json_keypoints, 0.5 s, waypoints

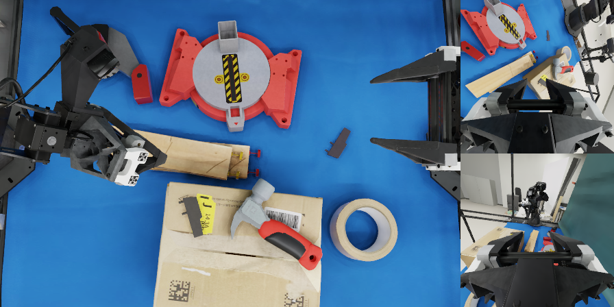R -6 -185 297, 0 100 -3, 98 0 18, 67. L -44 120 231, 8 -62 -78, -55 -68 48, 44. Camera -178 7 784, 23 0 -97, 2 -100 1
{"right": {"points": [-6.7, -304.5, 301.4, -49.1, -184.7, 289.3, 36.5, -184.4, 305.4]}, "left": {"points": [-54.3, 194.9, 324.0, -61.9, 98.3, 246.2, -26.5, 142.2, 215.0]}}

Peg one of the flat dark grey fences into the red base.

{"left": {"points": [-111.8, 124.9, 314.6, -101.1, 59.0, 209.9, -95.7, 119.7, 191.6]}}
